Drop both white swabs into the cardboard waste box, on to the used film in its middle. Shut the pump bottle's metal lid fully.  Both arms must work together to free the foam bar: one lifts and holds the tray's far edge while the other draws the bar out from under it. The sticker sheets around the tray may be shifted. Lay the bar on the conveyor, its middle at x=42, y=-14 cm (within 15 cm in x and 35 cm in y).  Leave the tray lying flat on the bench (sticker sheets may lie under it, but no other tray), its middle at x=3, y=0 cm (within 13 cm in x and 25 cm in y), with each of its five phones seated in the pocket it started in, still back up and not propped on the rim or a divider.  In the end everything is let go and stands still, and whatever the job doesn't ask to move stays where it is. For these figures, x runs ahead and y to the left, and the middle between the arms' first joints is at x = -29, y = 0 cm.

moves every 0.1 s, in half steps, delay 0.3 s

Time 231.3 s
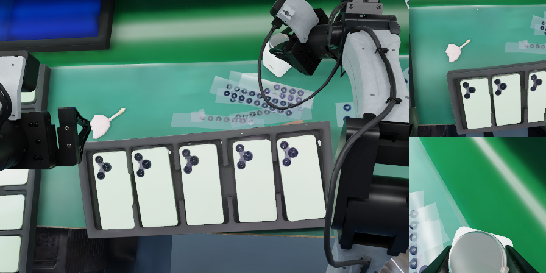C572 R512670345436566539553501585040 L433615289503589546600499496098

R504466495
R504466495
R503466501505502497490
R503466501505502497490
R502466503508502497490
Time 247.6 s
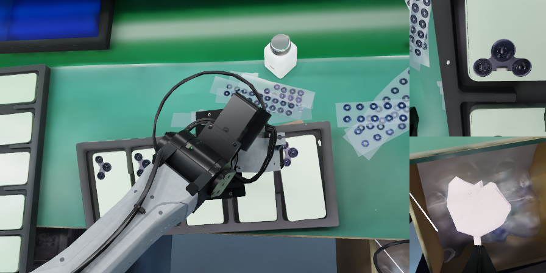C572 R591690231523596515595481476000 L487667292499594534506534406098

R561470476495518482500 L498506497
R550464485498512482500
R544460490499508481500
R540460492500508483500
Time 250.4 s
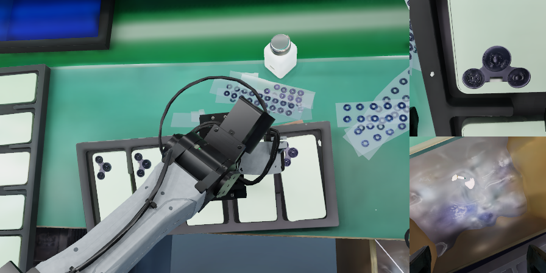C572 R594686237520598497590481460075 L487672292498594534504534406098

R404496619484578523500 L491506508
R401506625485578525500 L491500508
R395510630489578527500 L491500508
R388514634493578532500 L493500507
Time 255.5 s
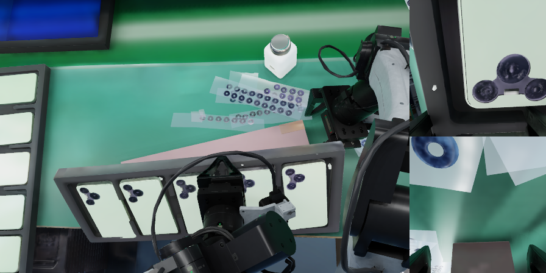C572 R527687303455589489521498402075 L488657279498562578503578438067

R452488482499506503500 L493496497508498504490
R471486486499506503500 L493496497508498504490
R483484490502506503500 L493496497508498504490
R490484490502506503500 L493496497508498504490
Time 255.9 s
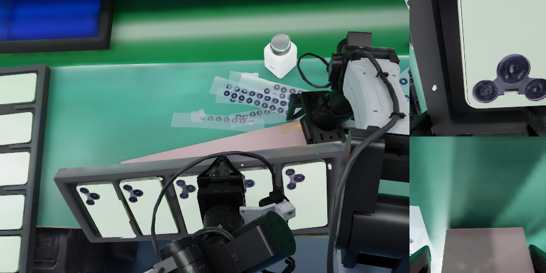C572 R518688302455589489521498402075 L488657279498562578503578438067

R493484490 L493496497508498504490
R493484490 L493496497508498504490
R493484490 L493496497508498504490
R495486493 L493496497508498504490
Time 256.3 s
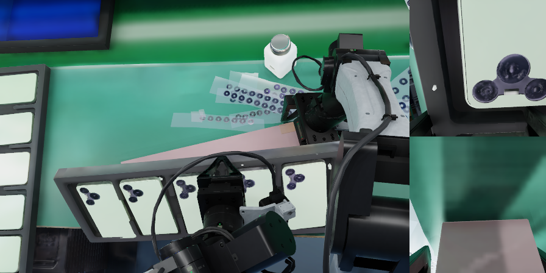C572 R517688302455589489519497402075 L488657279498562578503578438067

R496492498 L493496497508498504490
R498500497 L493496497508498504490
L493496497508498504490
L493496497508498504490
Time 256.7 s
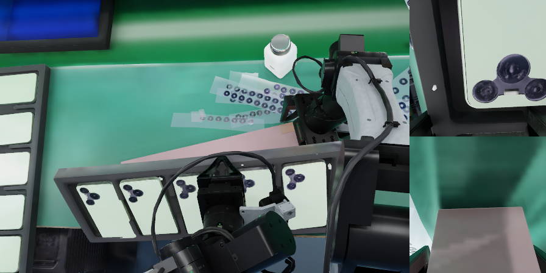C572 R516686301454588491518499402075 L488657279498562578503578438067

L493496497508498504490
L493496497508498504490
R500500500500498500465 L493496497508498504490
R500500500500498500465 L493496497508498504490
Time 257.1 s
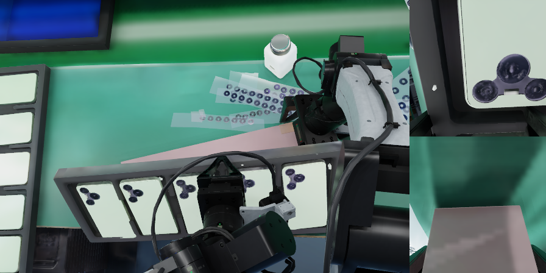C572 R516686300454588490518499402075 L488657279498562578503578438067

R500500500500498500484 L493496497508498504490
R501500502502500499492 L493496497508498504490
R501500502502500499493 L493496497508498504490
R500500500500500500493 L493496497508498504490
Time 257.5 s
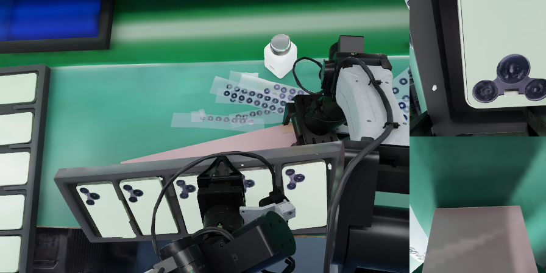C572 R516686300454588490518499402048 L488657279498562578503578438067

R500482514 L493496497508498504490
R499466530 L493496497508498504490
R507444549502502503490 L493496497508498504490
R515436558503506505490 L493496497508498504490
R535434548500514514490 L493500505502498503490
R550436541497520524490 L492504513495498503490
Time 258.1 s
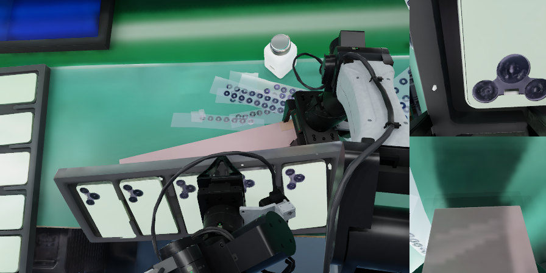C572 R516681303454588491518500402048 L488657279498562578503578438067

R564436544499526527490 L496512522488500503490
R563436549503526529490 L496518529479500502490
R553444556506526527490 L495524535473500504490
R547454562507530524490 L496526537471500503490
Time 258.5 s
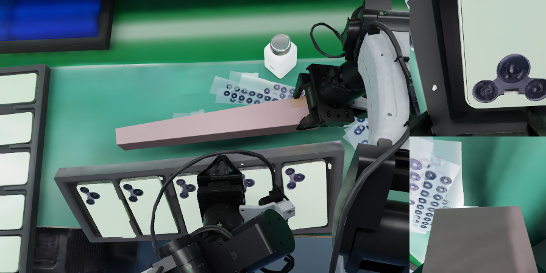C572 R523668309447585495508499400048 L488658280498565576503576435067

R542466566505532521490 L496532537469500504490
R541472564501536519490 L496534537466500504490
R541478567498540518490 L496538537466500504490
R543480567498542518490 L496542537463500503490
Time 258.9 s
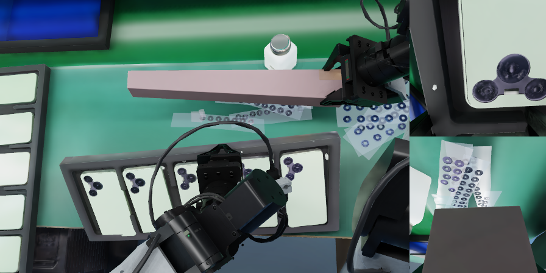C572 R532658318440579507494505400048 L487663286499577563504563423067

R543486570497544517490 L495544532463500503490
R543490570498544516490 L497546531463500503490
R543502577498544511490 L496546527465500502490
R541512578494546509490 L495548525465502502490
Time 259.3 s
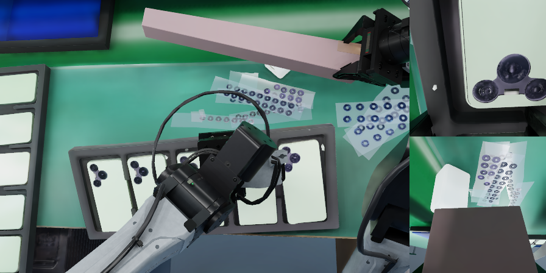C572 R538653328439576521476507403048 L487670292500590544504544410067

R542528580492546506490 L496546519468502503490
R542538580491546504490 L495546518468502503490
R543552577489544498490 L496544515471502503490
R545562576486542493490 L496542512473502504490
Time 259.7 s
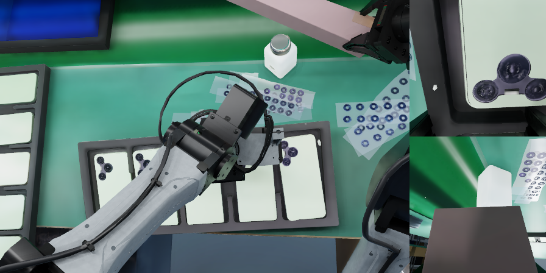C572 R544653340444574536456511411048 L487677295501597524505523403067

R533590567483532485490 L496536508476502504490
R524612561483522478490 L496532505479502505490
R518618544481512476490 L496520505489502505490
R518608534483506475490 L498510504496502505490
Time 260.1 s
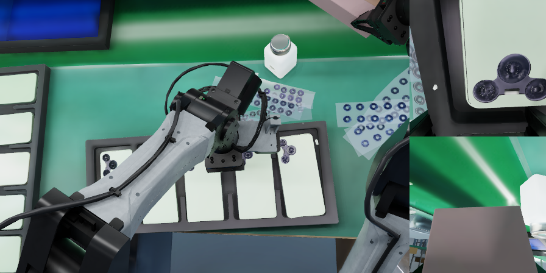C572 R551659353455577545441512420048 L487684297502600507505506400067

R521584524489504481490 L496506501499502506490
R520566518493504483490 L496506501500502507490
R518558512495502486490 L496504501500502507490
R512558511496502491490 L496504501500502507490
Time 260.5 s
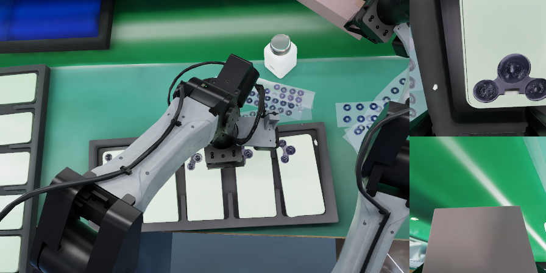C572 R551675358464585539440511421048 L487686298503600501505501400067

R508566504494502495490 L496504501500502507490
R503578498491502497490 L496504501500502507490
R503572493489502498490 L496504501500502507490
R502556492489500498490 L496504501500502507490
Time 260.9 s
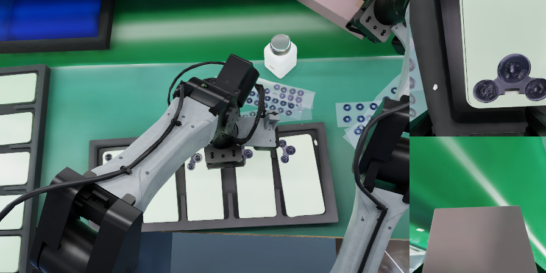C572 R553678361469585542440517422048 L487686298503600501505501400067

R503546493490500500490 L496504501500502507490
R503542493492500498490 L496504501500502507490
R504540495492500498490 L496504501500502507490
R504536495493500500490 L496504501500502507490
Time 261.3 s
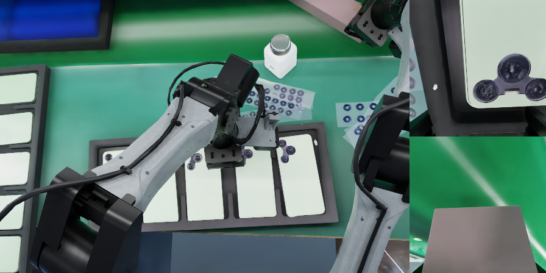C572 R553682361470586541440516422048 L487686298503600501505501400067

R502532496494500499490 L497504502500502507490
R502516499 L496504501500502507490
L497504502500502507490
L497504502500502507490
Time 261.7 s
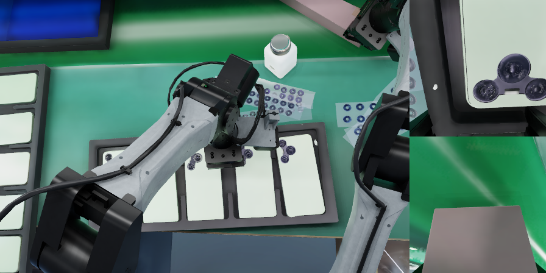C572 R553687360469587538439513421048 L487686298503600501505501400067

R501500502501500497529 L497504502502502506522
R501498502502500499529 L497504502502502506522
R501498502500500500517 L497502499501502504515
hold
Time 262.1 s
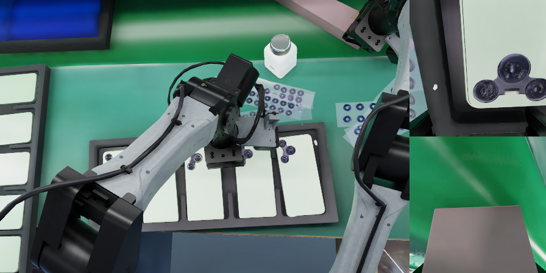C572 R553687360469587538439513421059 L486686298502600501505501400073

L503500498
L504500499
R505488494 L504488499
R512474489 L502474499
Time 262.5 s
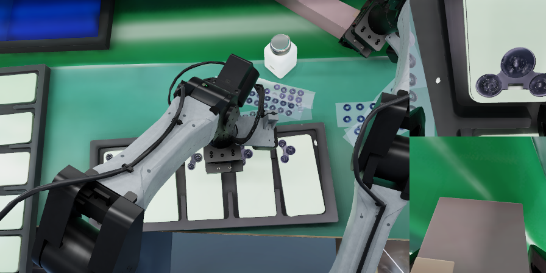C572 R553686360470587538440514421076 L486686298500600502505502400087

R519464489 L503460501
R523454491 L510448508
R526450492 L507426510507500495500
R530448491 L507406510509500492500
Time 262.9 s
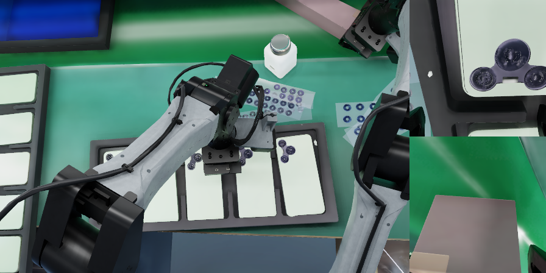C572 R552685358469588536440511421076 L484686297498600500505500400087

R526432482506502498500 L502376511510498490500
R519418475506502498500 L498348511514498488500
R495406460506502498500 L497350514517500486500
R476388451509502499500 L495364513517498486500
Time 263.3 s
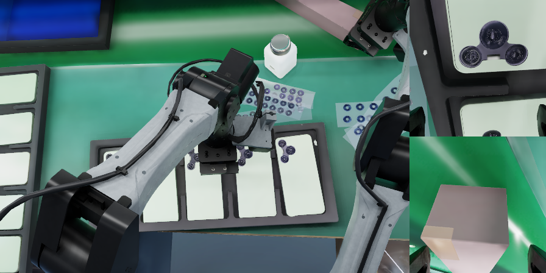C572 R555680357469588535441511420076 L483677295494600495504495400087

R472396459511502498500 L494396509514498488500
R479416469509504499500 L497418507512498489500
R482452481 L502440506510498490500
R489476488 L502452506510498490500
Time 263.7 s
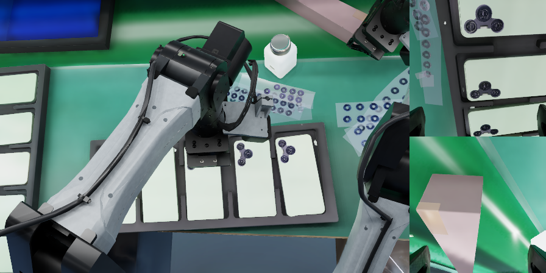C572 R553669350470588536441512420076 L481659295496600497504498400087

R494480492 L503462505510498490500
R497476495 L502466503510498490500
R498476494 L502466503510498490500
R497476495 L502466503510498490500
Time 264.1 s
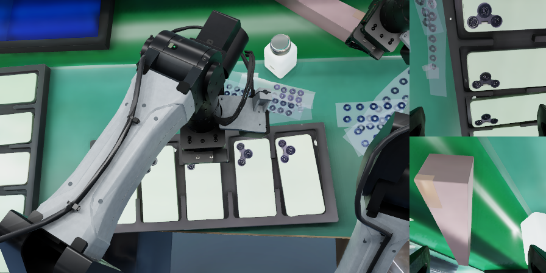C572 R551666348469588536441512420076 L481656296496600498503498400087

R498476497 L502470503509498492500
R499478498 L504480502505498494500
R500488500 L506492501
L504498499
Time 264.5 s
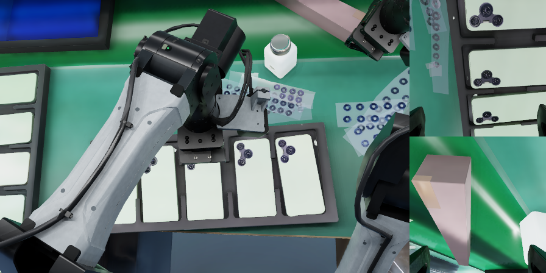C572 R551665348470588537440512421076 L480653296498600501504502400087

R500504500 L504498499
R500506500
R500504500
R500504500
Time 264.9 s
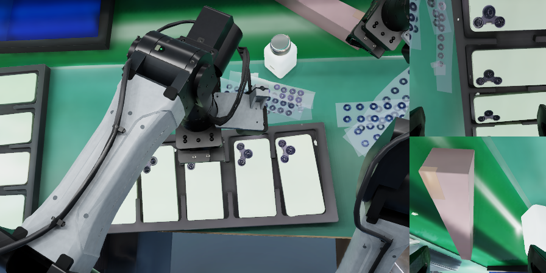C572 R551662348470587538439514422076 L481652296499600502504502400087

R500504500
R500504500
R500504500
R500504500
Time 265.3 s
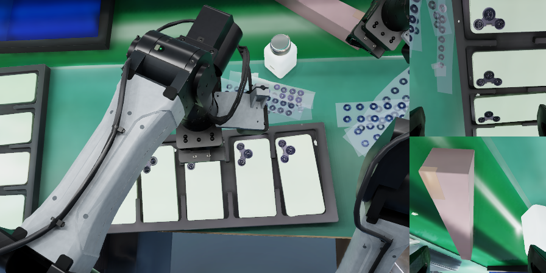C572 R551662348470587538439514422076 L481651296500600502504502400087

R500504500
R500504500
R500504500
R500504500
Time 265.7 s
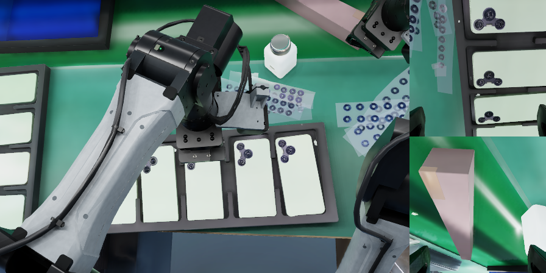C572 R551662348470587538439514422076 L481651296500600502504502400087

R500504500
hold
hold
hold
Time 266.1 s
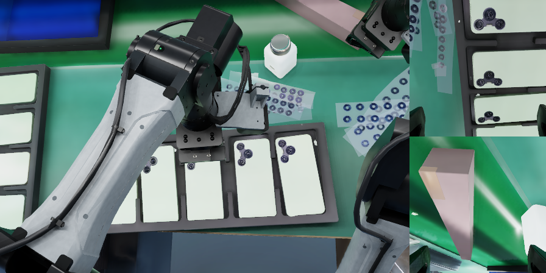C572 R551662348470587538439514422076 L481651296500600502504502400087

hold
hold
hold
hold
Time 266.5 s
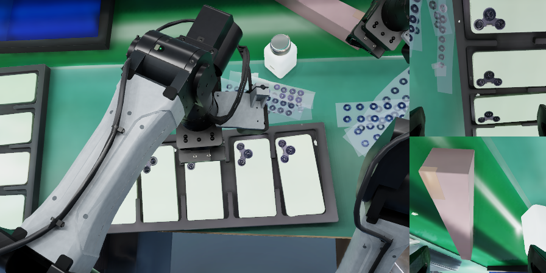C572 R551662348470587538439514422076 L481651296500600502504502400087

done
